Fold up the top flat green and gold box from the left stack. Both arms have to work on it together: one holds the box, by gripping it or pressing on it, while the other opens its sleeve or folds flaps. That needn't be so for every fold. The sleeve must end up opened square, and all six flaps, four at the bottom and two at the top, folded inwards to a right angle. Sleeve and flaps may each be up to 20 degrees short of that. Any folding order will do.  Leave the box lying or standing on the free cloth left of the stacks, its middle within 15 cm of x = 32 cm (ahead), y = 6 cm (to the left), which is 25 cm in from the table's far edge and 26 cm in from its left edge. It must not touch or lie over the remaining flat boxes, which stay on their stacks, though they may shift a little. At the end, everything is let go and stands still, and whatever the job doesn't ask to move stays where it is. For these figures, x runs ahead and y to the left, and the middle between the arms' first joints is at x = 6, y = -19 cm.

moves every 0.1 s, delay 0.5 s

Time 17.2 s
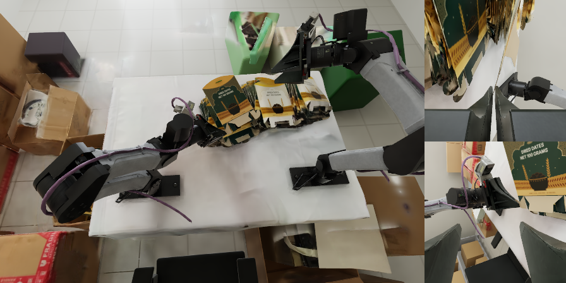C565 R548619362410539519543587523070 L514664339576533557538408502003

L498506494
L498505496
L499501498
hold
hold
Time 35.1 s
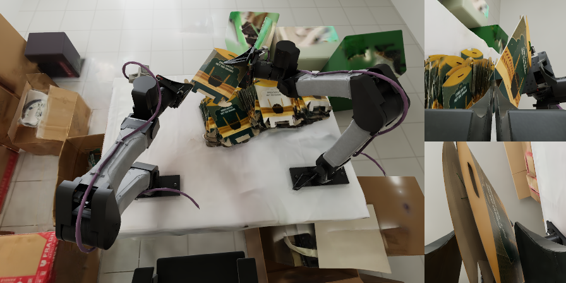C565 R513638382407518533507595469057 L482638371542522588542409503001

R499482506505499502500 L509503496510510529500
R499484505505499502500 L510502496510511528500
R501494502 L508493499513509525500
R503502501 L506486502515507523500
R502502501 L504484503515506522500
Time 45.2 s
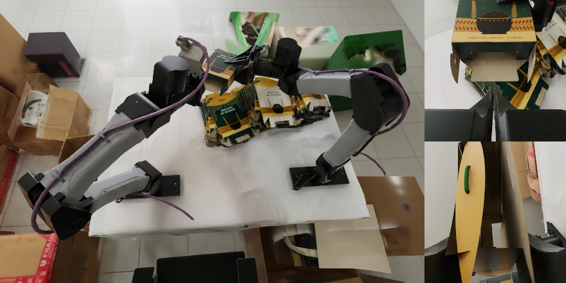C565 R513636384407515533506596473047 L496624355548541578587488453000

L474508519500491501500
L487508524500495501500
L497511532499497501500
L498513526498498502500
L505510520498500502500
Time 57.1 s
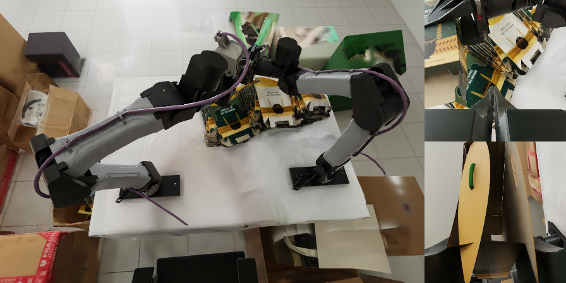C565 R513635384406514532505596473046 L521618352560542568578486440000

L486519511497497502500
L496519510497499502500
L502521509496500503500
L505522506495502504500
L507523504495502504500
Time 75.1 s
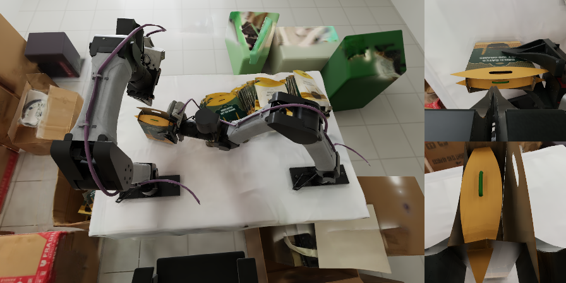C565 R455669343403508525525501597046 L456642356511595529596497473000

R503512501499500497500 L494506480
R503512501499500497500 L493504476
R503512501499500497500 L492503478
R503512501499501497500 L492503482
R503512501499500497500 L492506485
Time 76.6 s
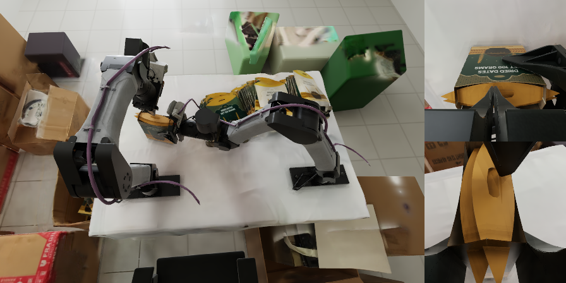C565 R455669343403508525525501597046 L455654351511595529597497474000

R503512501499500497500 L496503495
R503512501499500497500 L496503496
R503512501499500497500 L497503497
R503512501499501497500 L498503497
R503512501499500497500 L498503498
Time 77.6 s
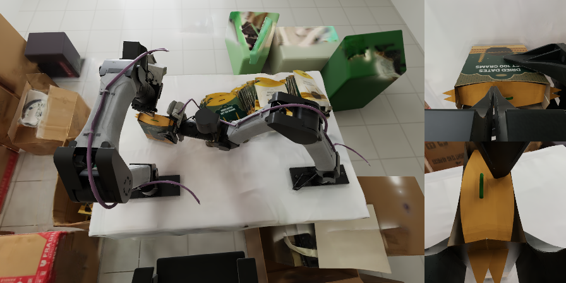C565 R455669343403508525525501597046 L455654350511595530596497474000

R503512501499500497500 L499502498
R503512501498500497500 L499502499
R503512501498500497500 L499502499
R503512502498501497500 L499502499
R503511502499501497500 L499502499
R503511502499500497500
R503511502499500497500 L499502499
R502508501498500497522 L499489496
R501504501498501497522 L498477493
R500496501499500500514 L495466497
R496471501501500506500 L495458507506500499500
R495466501501499508500 L494452515510500499520
R495465501501499508500 L495453514509501499520
R508462497501499508500 L495454513508502499540
R521457493501499508500 L496455512508502498531
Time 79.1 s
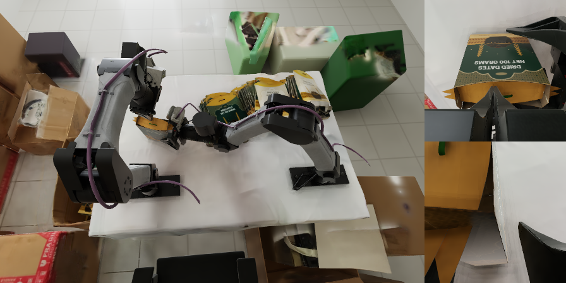C565 R457680343405519525526501597067 L453653344510597521597496475000

R531453491501499508500 L499466513508502498519
R531443491502499510500 L503476513509502498500
R529436492502499511500 L506484511507502497500
R526436492502499510500 L506485510507502497500
R522439493502499510500 L506485511507502497500
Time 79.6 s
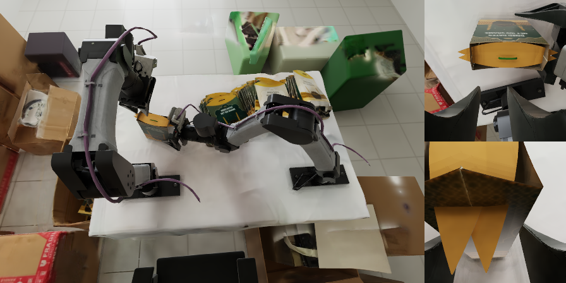C565 R462682342406522526526501596067 L448639344508597522597498477047

R514450495502499509500 L506485511507501497500
R512457496501499508500 L505488508506501497500
R513463496501499506500 L504493505504501498500
R513461496501499506500 L503496503
R510458496501499508500 L501497503
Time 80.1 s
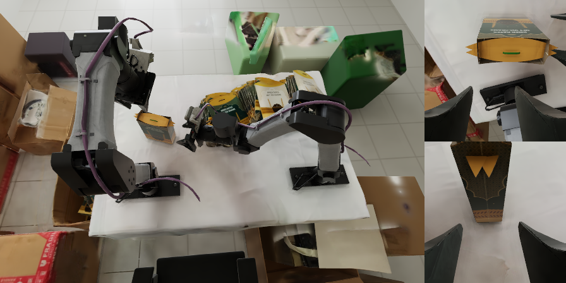C565 R475670338405519526526501596067 L448636345508597524597498475050

R508460497501499508500 L500498502
R508465497501499507500
R508467497501499507500
R508467497501499507500
R507466497501499507500
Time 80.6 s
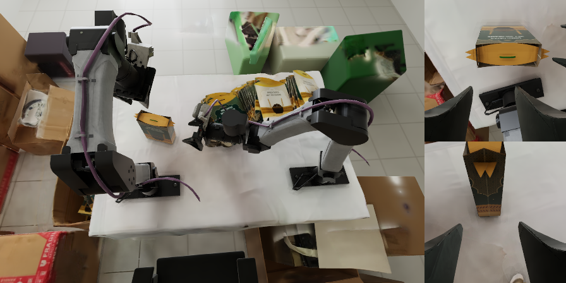C565 R480664337405518526526501596067 L449633347511595528597497474050

R506467498501499507500
R503469498501499507500
R502472499501499507500
R502474499501499506500
R502473499501499506500
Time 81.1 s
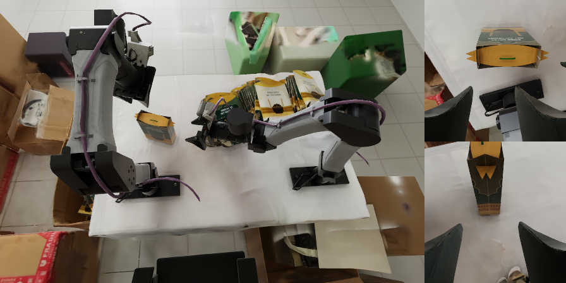C565 R483661336405518526526501596067 L449633347511595529597497474050

R502473499501499507500
R501475499501499507500
R500486499500499504500
R500494499
R500498499
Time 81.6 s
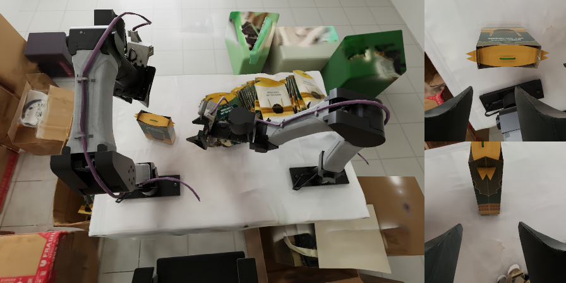C565 R483660336405518526526501596067 L449633347511595529597497474050

R499498498
R499498499
hold
hold
hold
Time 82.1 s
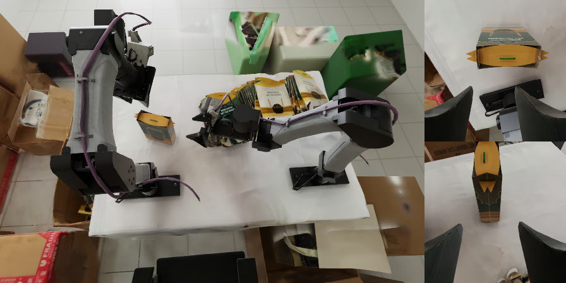C565 R484654336404513526526501596067 L449633347511595529597497474050

hold
hold
hold
hold
hold
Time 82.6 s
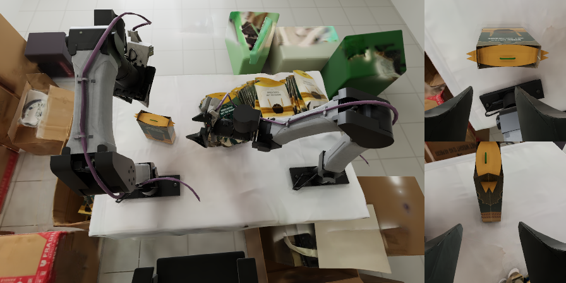C565 R483654336404513525526502597067 L449633347511595529597497474050

hold
hold
hold
hold
hold
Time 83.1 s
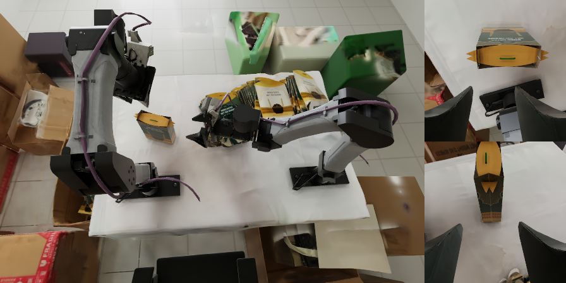C565 R483654336404513525526502597067 L449633347511595529597497474050

hold
hold
hold
hold
hold
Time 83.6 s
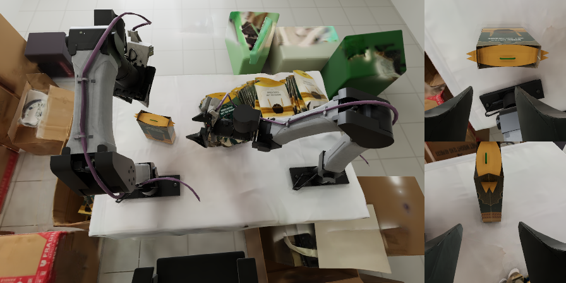C565 R483654336404513525526502597067 L449633347511595529597497474050

done
